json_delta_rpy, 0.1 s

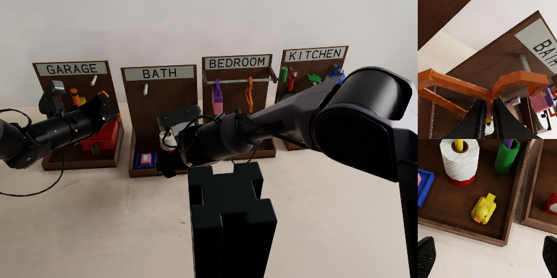R 386 -6 78, 65 7 -76, 27 -95 14, 93. L 463 174 160, 80 -53 -27, -14 -61 78, 6. Camera -132 -8 579, 76 -5 -65, -7 -100 0

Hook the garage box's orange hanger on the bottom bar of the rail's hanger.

{"right": {"position": {"x": -3.9, "y": -2.2, "z": 7.4}, "rotation": {"roll": -1.3, "pitch": -1.2, "yaw": 6.2}, "grip": 0.94}, "left": {"position": {"x": -13.1, "y": -13.4, "z": 2.9}, "rotation": {"roll": 3.9, "pitch": -2.6, "yaw": -4.4}, "grip": 0.00}}
